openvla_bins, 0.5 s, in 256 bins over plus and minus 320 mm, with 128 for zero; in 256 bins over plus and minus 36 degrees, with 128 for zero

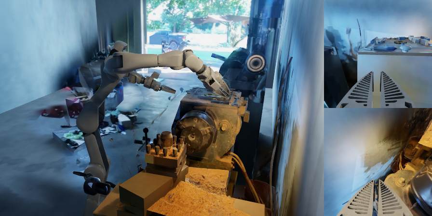R 359 -72 1568, 68 50 54, -70 66 27, 9. L 91 -127 2208, 94 34 2, -11 35 -93, 20. Base. Camera 905, 0 -94 -34

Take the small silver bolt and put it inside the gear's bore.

128 128 128 127 128 128 6 133 125 116 130 150 122 42 128 128 128
